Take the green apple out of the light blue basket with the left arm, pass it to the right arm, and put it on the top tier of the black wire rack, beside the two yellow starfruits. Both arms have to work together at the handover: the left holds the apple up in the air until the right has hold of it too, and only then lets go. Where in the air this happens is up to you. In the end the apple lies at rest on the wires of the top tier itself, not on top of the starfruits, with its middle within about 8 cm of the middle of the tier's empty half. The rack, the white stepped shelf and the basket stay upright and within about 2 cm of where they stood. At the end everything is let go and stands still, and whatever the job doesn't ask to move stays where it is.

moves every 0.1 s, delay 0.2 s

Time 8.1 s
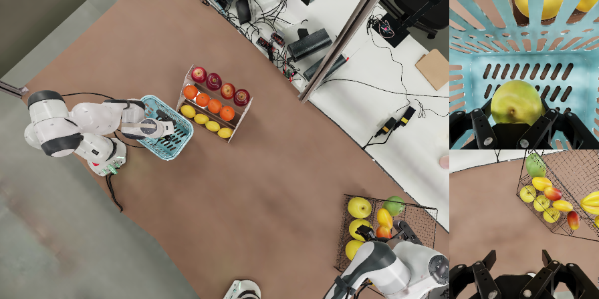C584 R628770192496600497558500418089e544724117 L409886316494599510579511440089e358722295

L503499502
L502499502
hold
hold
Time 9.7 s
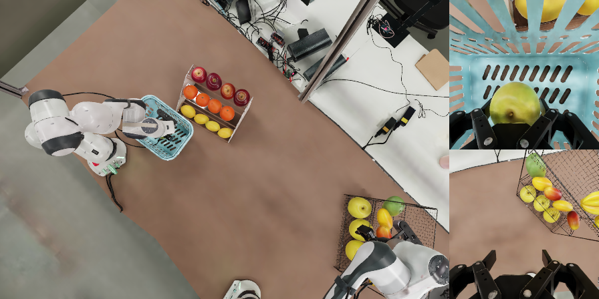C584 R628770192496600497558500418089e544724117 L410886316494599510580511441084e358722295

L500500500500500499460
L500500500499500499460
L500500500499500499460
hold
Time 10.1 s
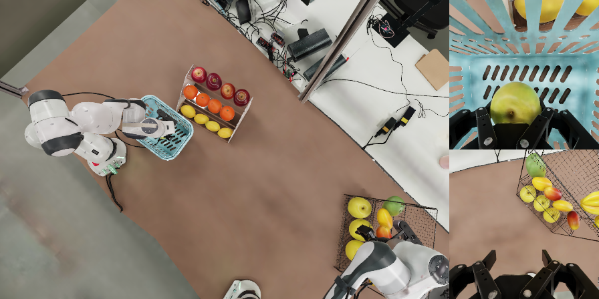C584 R628770192496600497558500418089e544724117 L410886316494599510580511441081e358722295

hold
hold
hold
hold
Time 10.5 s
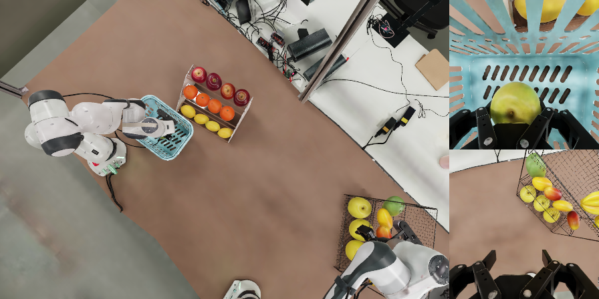C584 R628770192496600497558500418089e544724117 L410886316494599510580511441080e358722294

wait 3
R495499505501501503500 L500487500
R491498510501503505500 L500474500
R486496516502505508500 L500459500e446495444
R483495521502506510500 L500447503504502499490
R482493523502506511500 L500440506505502498490
R487494519502505508500 L498450508505502497490
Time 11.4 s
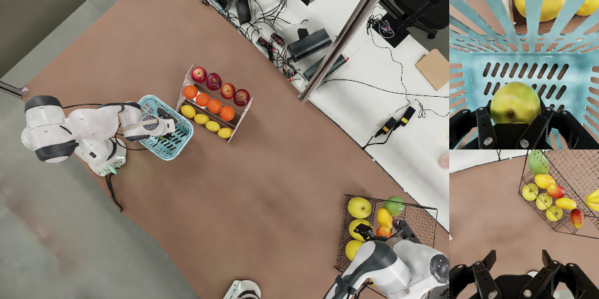C584 R624770195490600499555505417089e545725118 L410878314491599506580510441080e349721285

R488494520502505508500 L497450508504501497490
R486493520502506509500 L496451506503500497490
R483492522502507511500 L495448505
R487493519501505509500 L497457505
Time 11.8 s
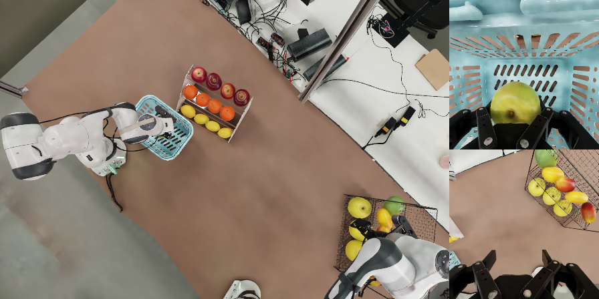C584 R620769200483598502551511414089e548726121 L410865315492599508579511440080e333723273

R487493519502505509500 L499455504502500497490
R486493520502506509500 L500454503
R484492522502507511500 L502450502
R487492517501505509500 L502459502
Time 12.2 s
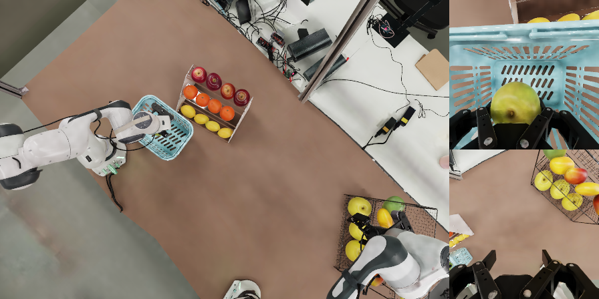C584 R617768205476597505546516413089e550728124 L410854315493599509579511440080e322726267

R487492518501505509500 L506458502500500496490
R487492519502506509500 L508457501499500496490
R484492521502507511500 L511453500498500496490
R487493517502505509500 L510462500499500496490
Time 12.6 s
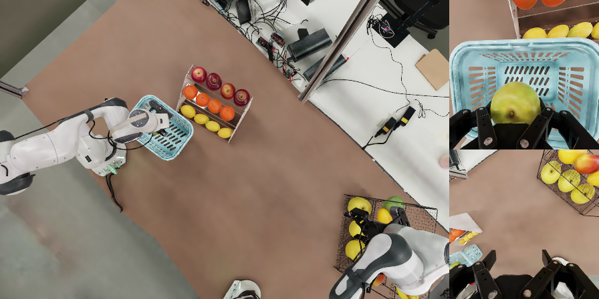C584 R612767210469595507541521411089e553729126 L412842315495599509579510440080e314730263

R487493517502505509500 L513461500499500495490
R486492517502506510500 L514461499498500495490
R484491519502506511500 L517456498498500495490
R488492515501505509500 L514464500498500496490
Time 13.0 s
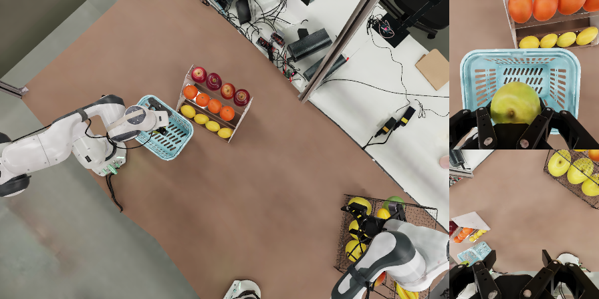C584 R608766215461591512534526410089e555731128 L417829314499600508579506439080e311731262

R488492516501505509500 L519465499497500494490
R486491517501506510500 L523466498497500493490
R484490519502506511500 L528464497496501491490
R487492515502505509500 L522471499497500493490
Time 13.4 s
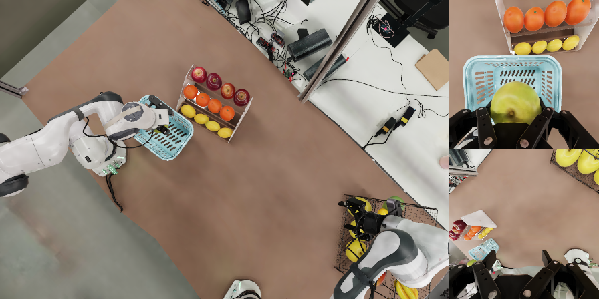C584 R604765220455588515529530409089e556732129 L422820312504600506579500438080e310732262

R487492515502505510500 L526473499496501493490
R486491516502506510500 L530474498495501492490
R484491519502506511500 L537473497494501490490
R488492515501505509500 L532478500495500492490
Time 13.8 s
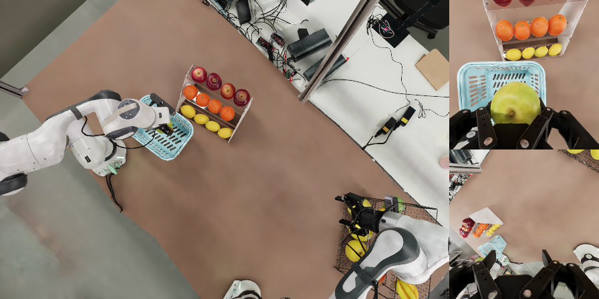C584 R599764225448583519521534408089e557733130 L431810309514599502577491437080e310731264

R487493516501505510500 L536479501496500491490
R487492518502506510500 L541480501495500489490
R485491520502507511500 L546478500495501487490
R489493517502506509500 L538483503496500489490
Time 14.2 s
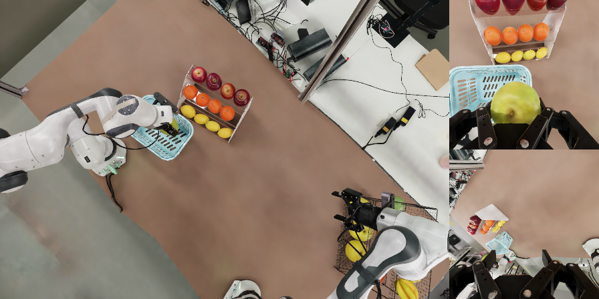C584 R596763229443579522516536408089e557733131 L439804307521598498575482436080e312729266

R488493518502506510500 L539483503496500489490
R486493519503507510500 L543482502495500488490
R484493521503507511500 L548480501495500487490
R487494516502506509500 L539484503496500489490
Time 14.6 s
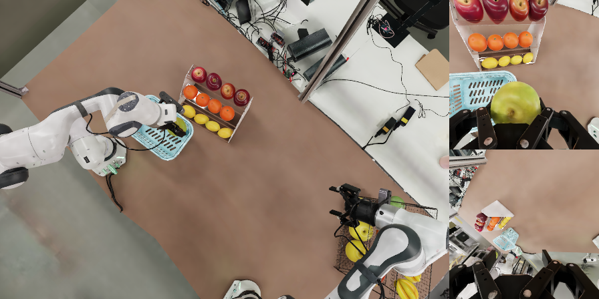C584 R592761234438574526509539408089e558734132 L449799304531595493571471436080e315727270

R486494516502507510500 L541485503496500489490
R485493517502507510500 L543484503495500488490
R483492519502508511500 L548481502495500486490
R485492515502506510500 L540485505496500489490
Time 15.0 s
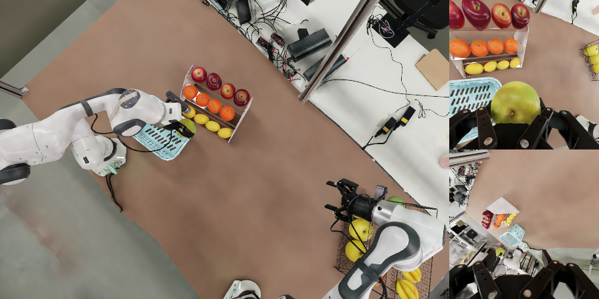C584 R588760239434569530501541409089e557734132 L460794301541590487566461437080e318725273

R484492515502507510500 L541485505496500489490
R483491516502507510500 L544483504495500488490
R481491517502508511500 L549480503495500486490
R483491513501506509500 L540485505496499489490
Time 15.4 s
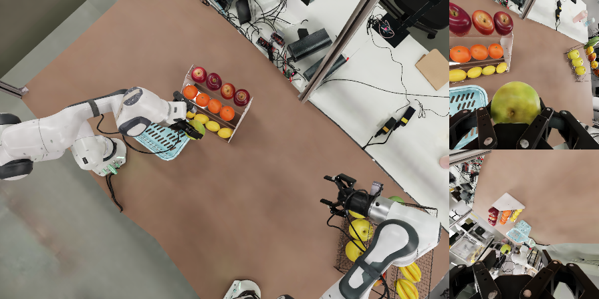C584 R585759244430562535494543410089e557734132 L471789299551584482560450438080e323723277

R482491513501507509500 L541485506496499489490
R482491515502507510500 L544484506496499488490
R480490517502508511500 L549481505495500487490
R483492513501507509500 L541485507497499489490
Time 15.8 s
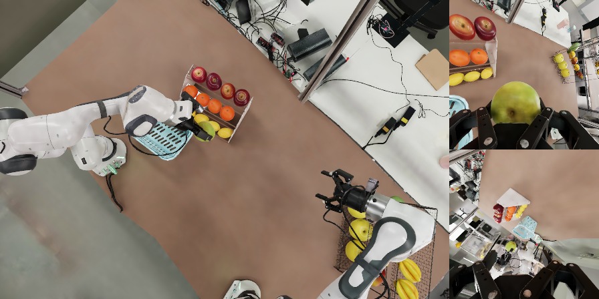C584 R580758250426555540485544412089e556733132 L483783295561576475552439440080e329722282

R482492513501507509500 L542485507497499489490
R482491514501507510500 L545484507496499488490
R480490516502508511500 L549481506496499487490
R483491512501507509500 L541486509497499490490
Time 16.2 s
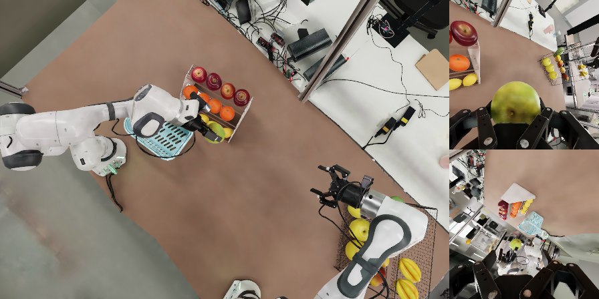C584 R577757254424549543479545413089e555732132 L493779293567568471544432442080e334721285

R483492513501507510500 L543486509497498489490
R482491514501507510500 L545485509497498488490
R481490516502507511500 L550482508496498487490
R484492512501506509500 L541487510498498490490
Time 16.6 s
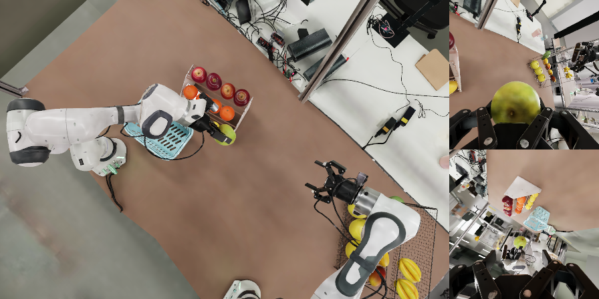C584 R573756259423542548471544415089e553732131 L503774290574559466535424445080e342720288

R483492512501507510500 L543487511498498490490
R483492514501507510500 L546485511497498489490
R481491516501508511500 L550482510496498487490
R484492512500507509500 L542487512498497490490
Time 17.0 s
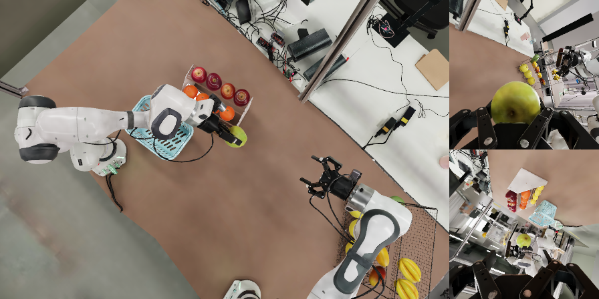C584 R568755264422533553463544418089e551731131 L515768287579547460523417449080e351721290

R482493513500507510500 L544488512498497490490
R481492515501507510500 L546487511498497489490
R480492516501507511500 L549485511497497488490
R482494513500506509500 L542489512498496490490
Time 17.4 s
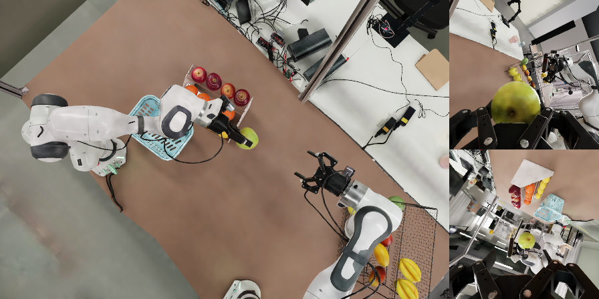C584 R563754270422526557456542421089e549730131 L526762284583535457513412453080e359722292

R483495511500506508500 L539492513498496492490
R486495509500505507500 L535493513499497493490
R487495508500505507500 L532494513499497494490
R489495507500505506500 L528495513499497495490
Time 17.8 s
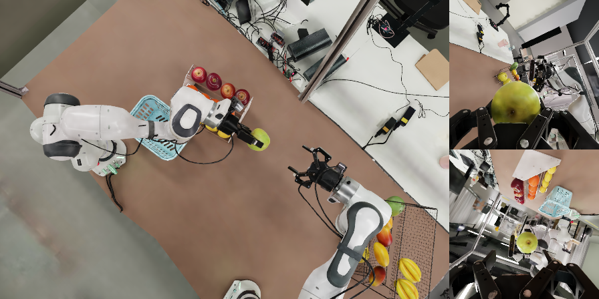C584 R559754274422521560451540423089e548730131 L535759283586526455505410456080e366724293

R490496505499504505500 L524497513499497496490
R491496504499504504500 L520499513500497496490
R493495503500504504500 L518500513500497497490
R493494503500504504500 L516500513500498497490
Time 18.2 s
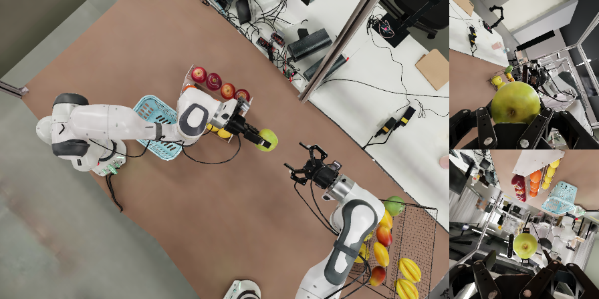C584 R556754276423518561448539424089e547730132 L541756282587520455500409459080e372726294

R494495502500503504500 L515500514500498498490
R493495502500503504500 L515501514500498498490
R495496501500503504500 L512502514
R496496500499503503500 L510504514
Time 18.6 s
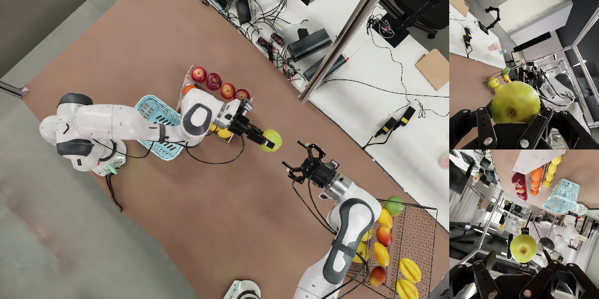C584 R554753277423516562447538424089e547730132 L544755282587517455497409459080e374727294

R497496499499503502500 L507505514
R498495499499502502500 L505505515
R498495498 L504505515
R498495498 L504505515
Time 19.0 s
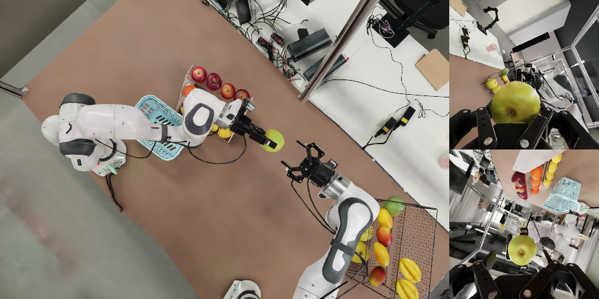C584 R554754278423515563446538425089e546730131 L545754282587516454496409460080e375728294

R498496498 L504505514
R499497499 L503504512
R500498499 L502503508
L501501504
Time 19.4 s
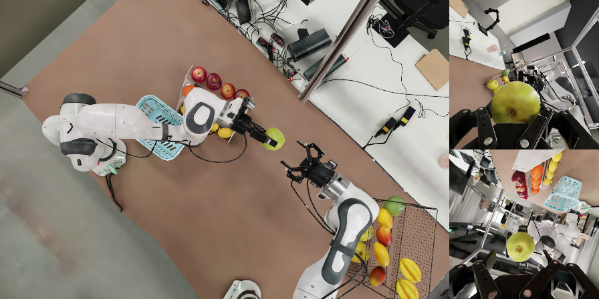C584 R553752278424515563444536425089e546729131 L546755285588517456497409459080e376728295

hold
hold
hold
hold
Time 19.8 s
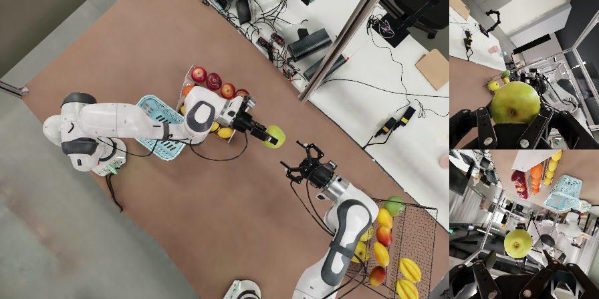C584 R553752277424515564444536425089e545729130 L546755285588517456497409459080e376728295

hold
hold
hold
L499501498
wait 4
R490500512
R480500522501500500500
R480500524
R477502527
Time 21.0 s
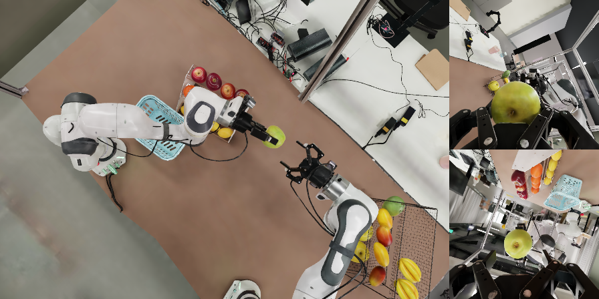C584 R551752279424514564444536425089e545729131 L546755285588517456497409459080e376728295

R479503527
R481503526
R486502522
R489502519
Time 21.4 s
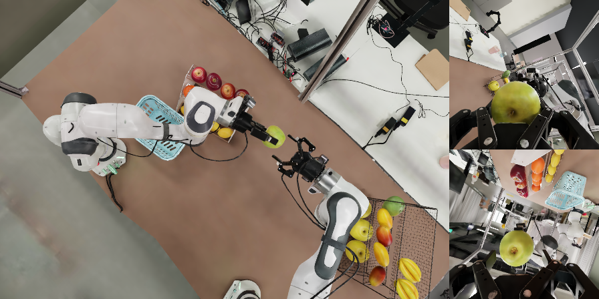C584 R544753285424514564444536425089e545730133 L546755285588517456497409459080e376728295

R491501517
R492501515
R492501515
R492501514
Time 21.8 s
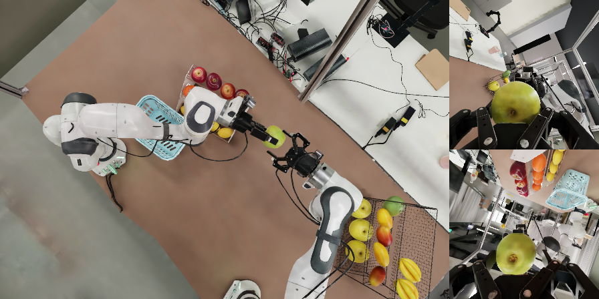C584 R541754288424514564444536425089e544731135 L546755285588517456497409459080e376728295

R492501514
R492501513
R493501512
R495501510
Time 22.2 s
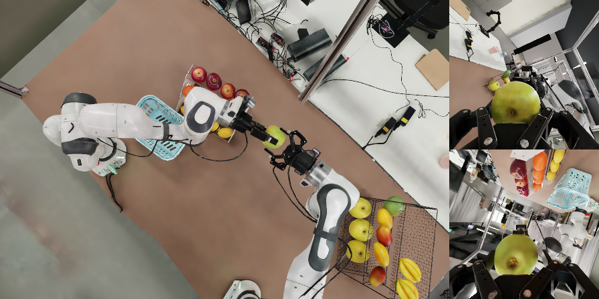C584 R538754290424514564444537426089e544732137 L546756285588517456498409459080e376728295

R497501509
R498500508
R499500507
R499500507
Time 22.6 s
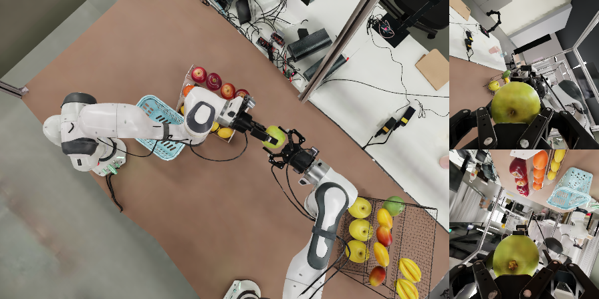C584 R538754291424514564444536426089e544732137 L546756285588517456498409459080e376728295

R499500506
R499501506
R499501504
R501501502
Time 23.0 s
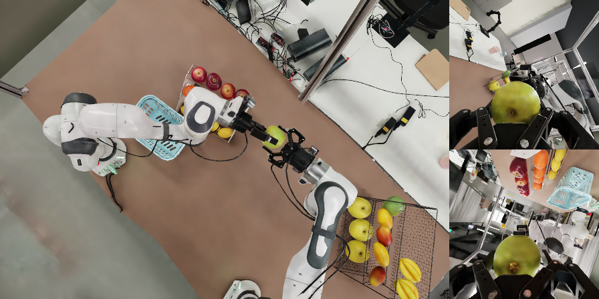C584 R537754292424514564444536426089e544732138 L546756285588517456497409459080e376728295

hold
R502500499
hold
hold
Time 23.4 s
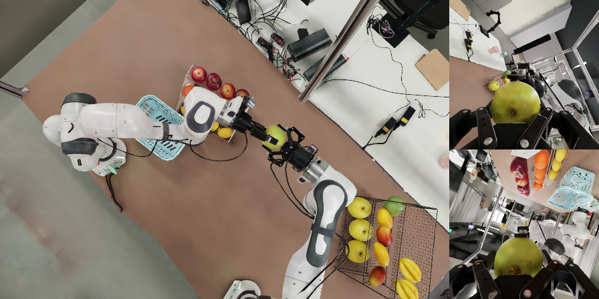C584 R537754293425514564444536426089e544733139 L546755285588517456497409459080e376728295

R499500498
R499500498
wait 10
R499500498500499500460
R499500498500499500460
R500500499500500499460
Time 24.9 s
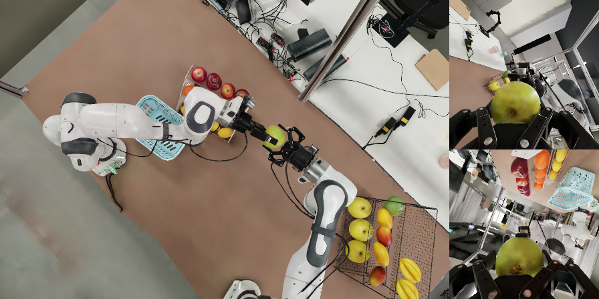C584 R537754293424514564444536426087e544733139 L546756285588517457497409459080e376728295

R500500500500500499460
R499500500500500499460
R499501500500500499460
R499501500500500499460
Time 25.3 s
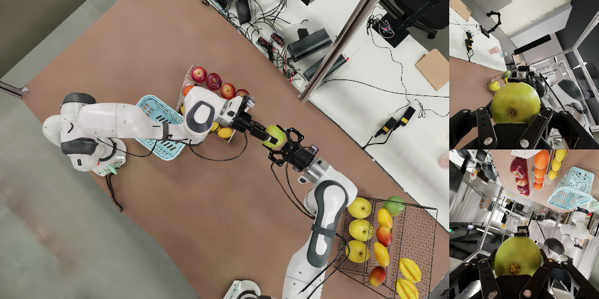C584 R537754293424514564444536426079e544733138 L546755286589517457498409459080e376728295

hold
hold
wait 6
L501500499500500500514
L501499499500500500510
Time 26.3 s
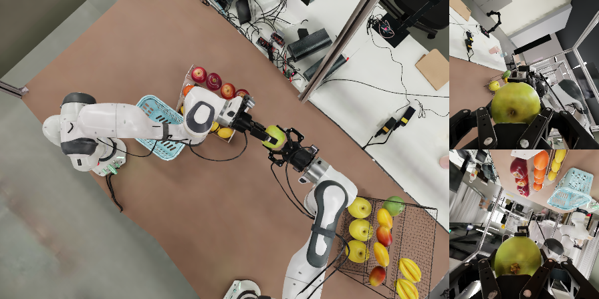C584 R537754292424514564444537425079e544733138 L546756286588517457498409459080e376728295

L501499499500500500510
hold
R503500501 L501499505
R504500501 L501499507
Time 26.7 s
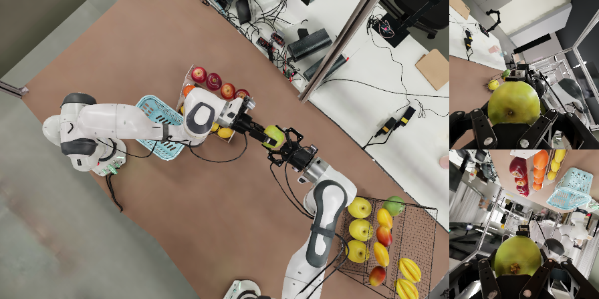C584 R536754293424515563445537425079e544733138 L546756284588517456497409459090e376728294

R504500500 L501499507
R503500500 L501499506
R502500500 L501499505
L501499503
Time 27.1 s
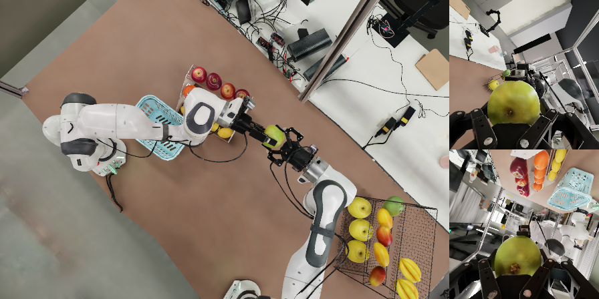C584 R537754293424515564444537425079e544733138 L546756285588517456498409459090e376728294

hold
hold
hold
hold
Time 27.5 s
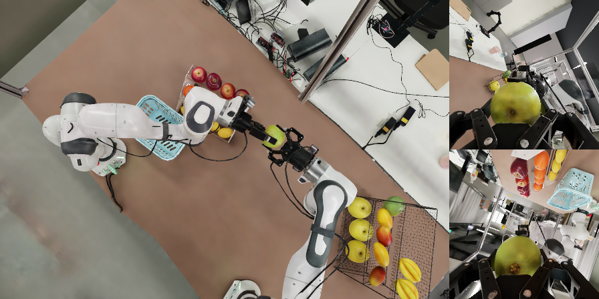C584 R537754293425515564444537426079e545733138 L546755286588517457498409459090e376728295

R499499500
R511502494500500499490 L496499501
R522504488499500497490 L492499503
R534506481497500495490 L489498505
R539508475496499493490 L486498505
R541507472495499492490 L483498504
R528503478495499494490 L484500502
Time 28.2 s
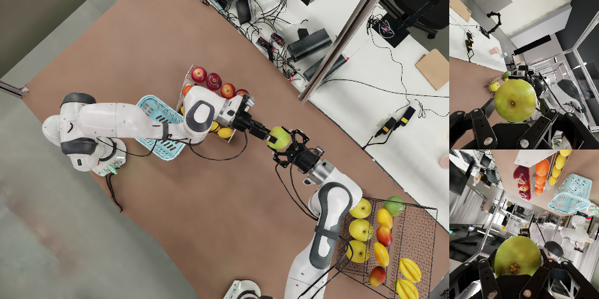C584 R546756290426519565445538426079e546732137 L546755287589517457498409458090e375728295

R526502477494499493490 L483501501
R527502476493499491490 L482501501
R532502473491499490490 L481501501
R526499478493500493490 L482501500
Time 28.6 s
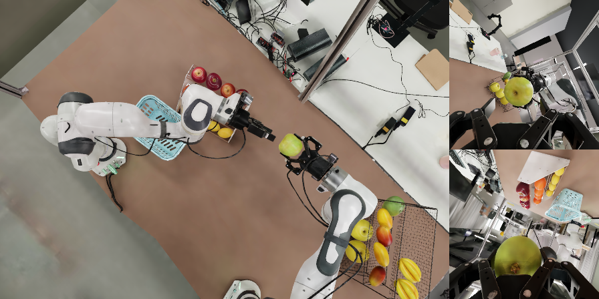C584 R558759283429529564449541424079e547731134 L543754289589517458498409458090e373727295

R528499477492500492490 L482501500
R529501475491500490490 L481501500
R533502472489500488490 L481501501
R525499478491500492490 L483501500
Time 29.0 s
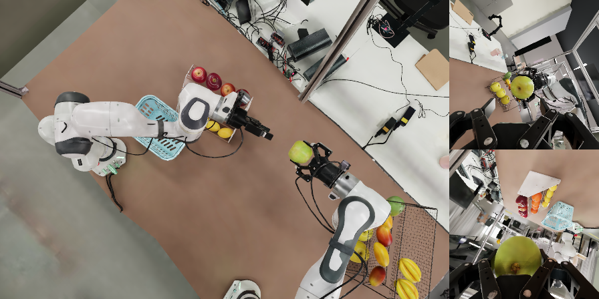C584 R567760276433541562453542422079e548730132 L541753290589518458498409458090e371726295

R527498477492500492490 L482500501
R529500476491500490490 L482500501
R535502473490500488490 L481500502
R527500478491501492490 L482501501
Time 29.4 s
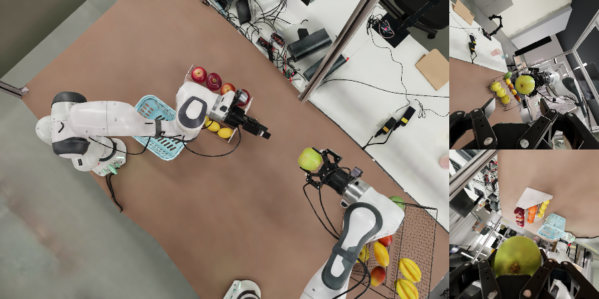C584 R577761269439552559458542420079e549730131 L539753291589518458498409458090e369725295

R528499478491501491490 L482501501
R530500476491501490490 L481501501
R534501473490501488490 L481500502
R526499478492501492490 L483500501
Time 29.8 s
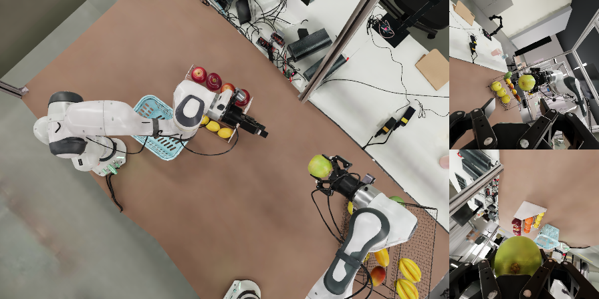C584 R585762264445561557461541418079e550730130 L537753292589518458498409458090e367725294

R528499477492501491490 L482500501
R530500476491501490490 L482500501
R535501473490501488490 L481500502
R527500479492501491490 L483500501
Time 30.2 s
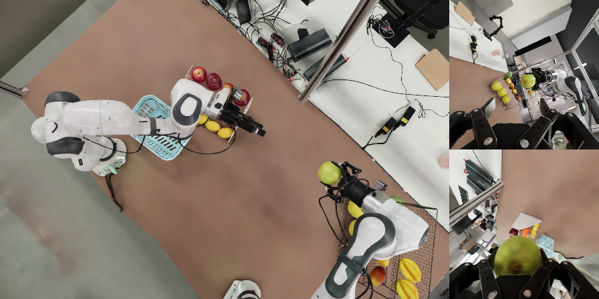C584 R596763256454572552466540415079e551730129 L535752293589518458498409458090e365724294

R528500479492501491490 L482500501
R531501477491501490490 L482500501
R537502474490501488490 L481500502
R529501480492501491490 L483500501
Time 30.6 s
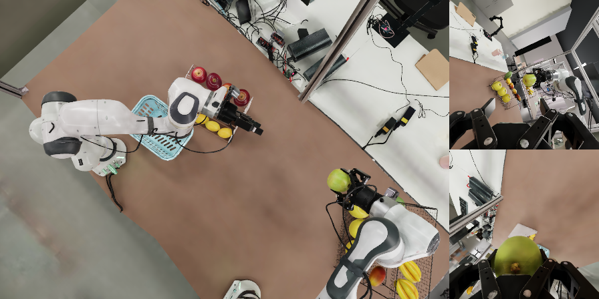C584 R604763250462579548468538413079e551730129 L533752294589518458498409458090e363723294

R530502480492500490490 L482500501
R533503479492500489490 L481500501
R539504476491500487490 L481500502
R530503482493499490490 L483501501
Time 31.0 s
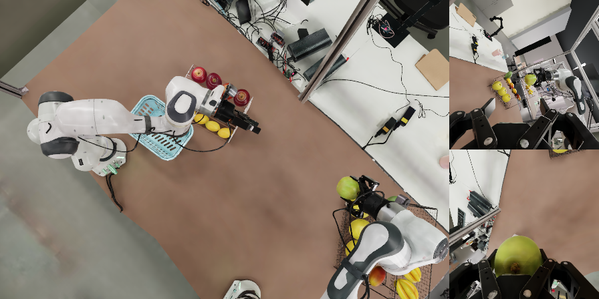C584 R615764242474587542471535411079e552730128 L530751295589518458498409458090e361723294

R531503481492499490490 L485501500
R534504479492499489490 L487502498
R539504476491499487490 L489502498
R531503482493499490490 L490502498
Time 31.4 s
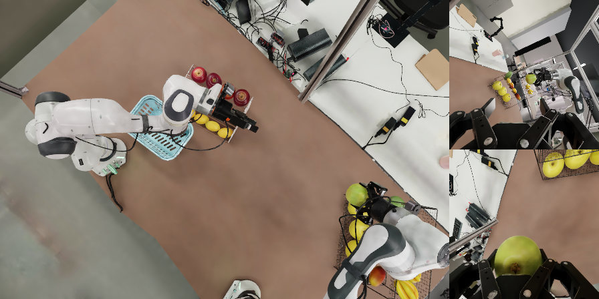C584 R624764235485592536474531409079e553730128 L529751296589518458498409458090e359722294

R532502482493499490490 L491502498
R535503480492499488490 L492501499
R541503477491499486490 L494500499
R533502484494499489490 L496500499
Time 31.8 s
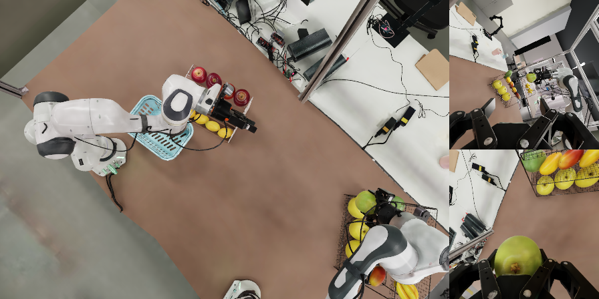C584 R634765227495596529477527406079e553730128 L527752295589517457498409459090e358722293

R534502485494499488490
R537502483493500487490
R542503479492500485490
R532503485494499489490 L502500500
